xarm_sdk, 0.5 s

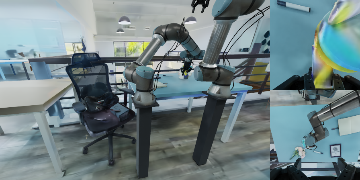R 350 -262 664, 29 -3 -96, 2 100 -3, 87. L 495 -340 73, 24 -6 -97, -8 -100 4, 40. Camera -661 506 350, 92 -18 -34, -19 -98 0
right.set_servo_cartesian([349.5, -262.3, 663.9, -178.5, 16.6, 179.6])
right.set_gripper_position(843)
left.set_servo_cartesian([495.1, -339.9, 73.1, 177.4, -14.2, -3.7])
left.set_gripper_position(385)

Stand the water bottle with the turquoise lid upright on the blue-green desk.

right.set_servo_cartesian([349.7, -262.3, 663.7, -178.5, 16.6, 179.6])
right.set_gripper_position(850)
left.set_servo_cartesian([494.3, -338.8, 70.7, 177.5, -14.1, -3.7])
left.set_gripper_position(80)
